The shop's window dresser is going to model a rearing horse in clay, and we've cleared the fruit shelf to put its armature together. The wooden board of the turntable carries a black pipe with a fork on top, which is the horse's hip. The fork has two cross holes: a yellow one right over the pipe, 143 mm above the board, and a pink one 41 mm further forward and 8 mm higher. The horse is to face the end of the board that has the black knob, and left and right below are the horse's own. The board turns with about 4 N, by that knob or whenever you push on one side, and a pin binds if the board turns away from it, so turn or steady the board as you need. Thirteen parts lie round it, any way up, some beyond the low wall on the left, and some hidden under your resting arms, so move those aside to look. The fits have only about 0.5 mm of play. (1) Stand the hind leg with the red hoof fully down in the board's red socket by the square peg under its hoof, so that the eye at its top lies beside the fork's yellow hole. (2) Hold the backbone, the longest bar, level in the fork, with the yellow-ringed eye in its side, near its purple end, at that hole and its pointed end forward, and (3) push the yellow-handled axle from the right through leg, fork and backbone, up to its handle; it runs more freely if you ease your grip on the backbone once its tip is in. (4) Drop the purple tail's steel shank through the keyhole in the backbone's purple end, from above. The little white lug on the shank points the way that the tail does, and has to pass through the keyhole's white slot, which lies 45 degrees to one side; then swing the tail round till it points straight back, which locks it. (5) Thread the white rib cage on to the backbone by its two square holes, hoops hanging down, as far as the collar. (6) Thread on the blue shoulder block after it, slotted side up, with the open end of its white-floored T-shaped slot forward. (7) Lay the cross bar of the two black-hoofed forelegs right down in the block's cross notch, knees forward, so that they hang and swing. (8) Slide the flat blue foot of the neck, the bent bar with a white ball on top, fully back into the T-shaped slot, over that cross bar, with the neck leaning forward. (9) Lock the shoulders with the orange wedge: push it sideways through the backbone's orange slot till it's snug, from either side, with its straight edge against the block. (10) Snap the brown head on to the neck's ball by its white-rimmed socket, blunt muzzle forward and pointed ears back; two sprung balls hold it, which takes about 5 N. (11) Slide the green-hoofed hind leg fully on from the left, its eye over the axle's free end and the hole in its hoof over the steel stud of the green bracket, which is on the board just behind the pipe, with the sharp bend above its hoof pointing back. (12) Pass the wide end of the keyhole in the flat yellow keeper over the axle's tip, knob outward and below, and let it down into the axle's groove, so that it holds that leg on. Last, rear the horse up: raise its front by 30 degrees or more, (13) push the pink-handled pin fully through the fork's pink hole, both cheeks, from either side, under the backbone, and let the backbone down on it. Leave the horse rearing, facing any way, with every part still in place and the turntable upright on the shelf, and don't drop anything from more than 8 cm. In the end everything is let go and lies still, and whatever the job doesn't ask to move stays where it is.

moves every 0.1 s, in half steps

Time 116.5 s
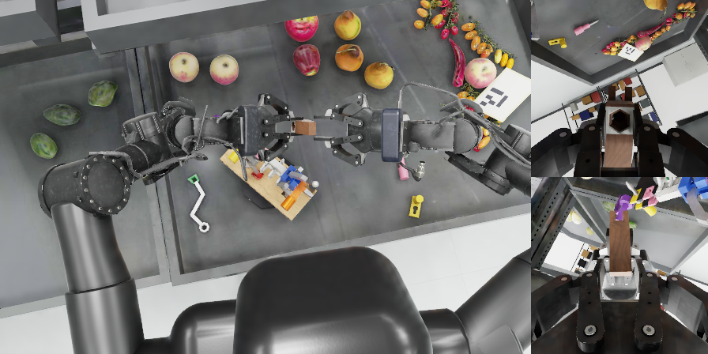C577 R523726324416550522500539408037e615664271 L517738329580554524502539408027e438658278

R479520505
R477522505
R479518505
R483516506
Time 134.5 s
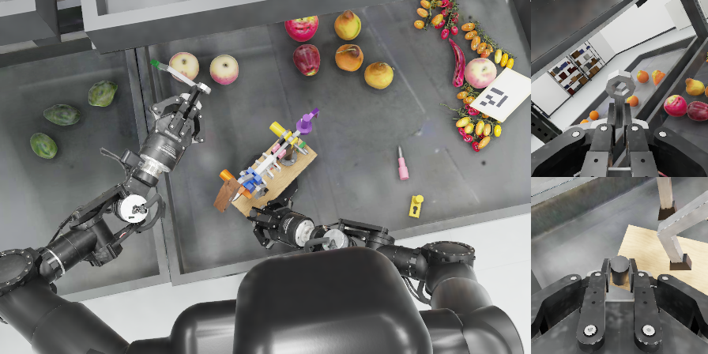C577 R490802293429561535544500590027e584725255 L464727345544501590428441536010e400696246

R500500498498500500508
hold
hold
hold
R506496499 L513496494496504497491
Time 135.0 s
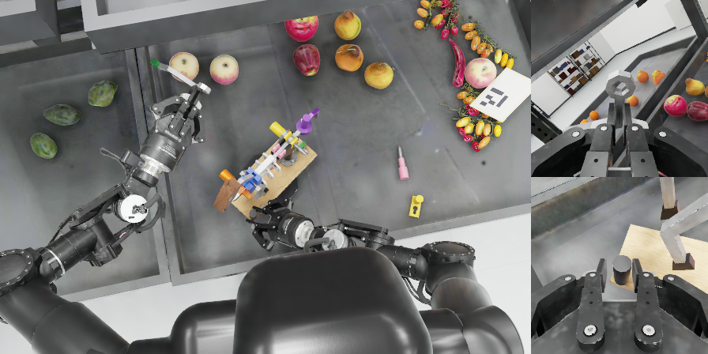C577 R490802293429562534543500590032e585725255 L465727345545502590428441537010e400696246

R513490496 L526492488493506495491
R528482490502500500500 L549484469485512490491
R537474485 L567482455478516485491
R556460478508490499500 L586484436471524479491e492496489
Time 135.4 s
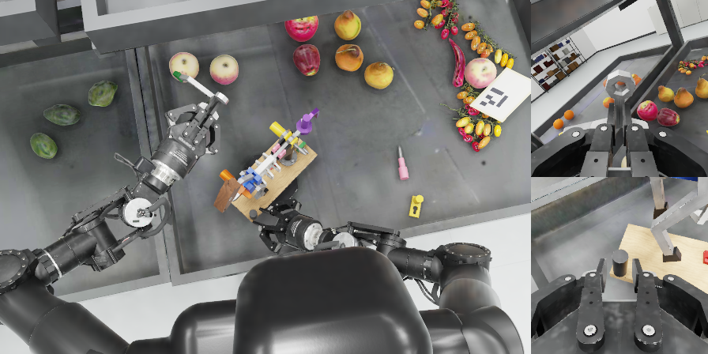C577 R496796290428561534542499591032e593722254 L477726337554510584428454552010e398695245

R568446476516484500500 L595490421465528475491e494500489
R580430482528474502490 L592500411460528472491
R581414484536464503490 L591508406458530471491
R577400499544454503493 L589508406458532471491
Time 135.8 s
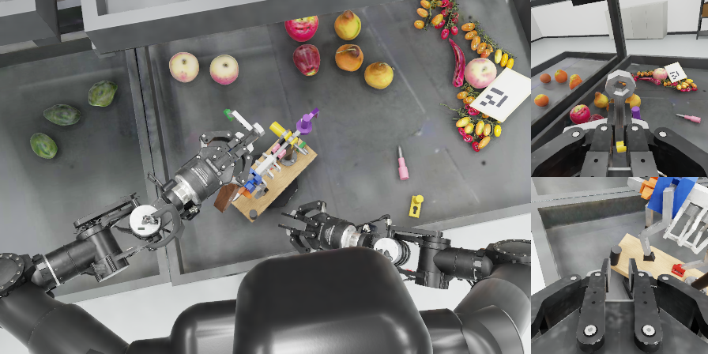C577 R509783287421553531526482595024e609712255 L494726321571518568434483573010e398695244

R569392510552450504500 L589512404458532471491
R559386523556448504500 L586518402458532471491e516534498
R553386526554448502500 L582524401456532471491e523542497
R542396531550454503500 L563528414461526474491
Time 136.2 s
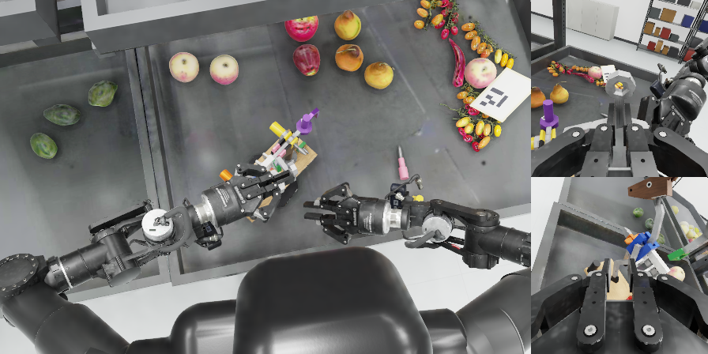C577 R521757289409539513488443581022e621692258 L513731299590519540456525587010e401701244

R536410530544460505500e518452501 L550530425467522477491
R525440524530474502500e510472498 L528528446476516484491
R517460521520486501500 L513522466485510490491
R509482505510492500500 L504512486493504495491
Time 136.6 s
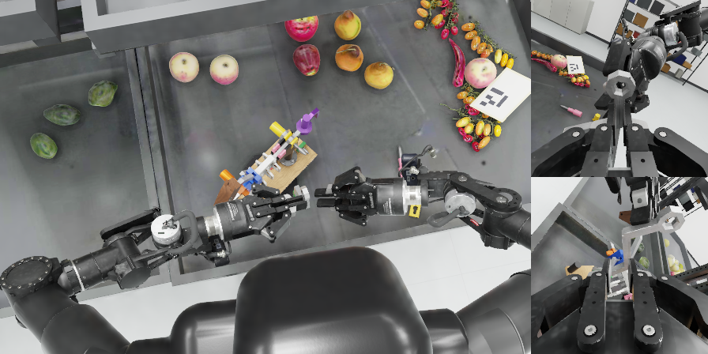C577 R526745293407535504476428565022e623686258 L519736289595514527469541586010e404705244

R505494505 L503504494
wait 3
R496502501
R491504503504498501500
R483506506506498503500
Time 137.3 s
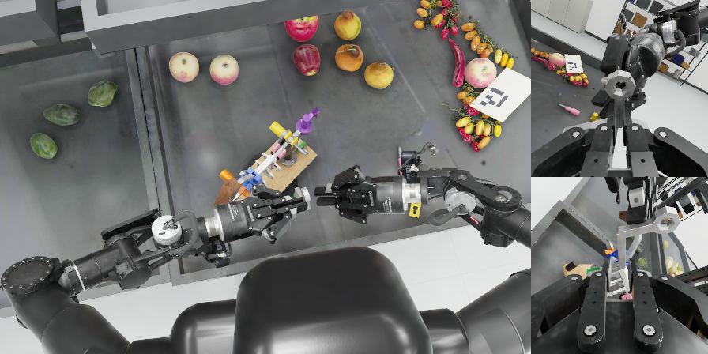C577 R525745294407535504475427563022e622686259 L519736288595514527469542585010e404706244

R477506507
R471510504504502503500
R469512503
R473510502
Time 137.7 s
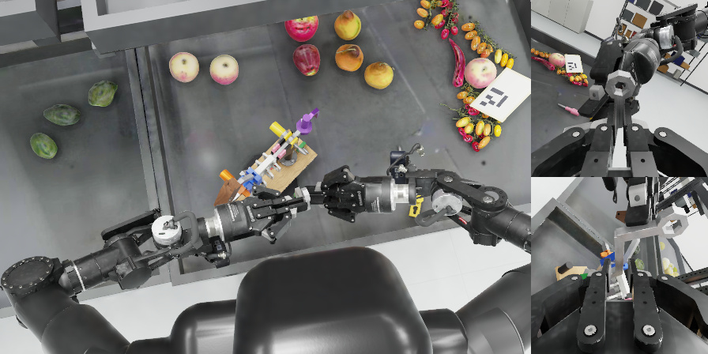C577 R519747294406534505477425562022e620690260 L519736288595514527469542585010e404706244

R477508503
R484508502
R488506500
R496504501500500500478
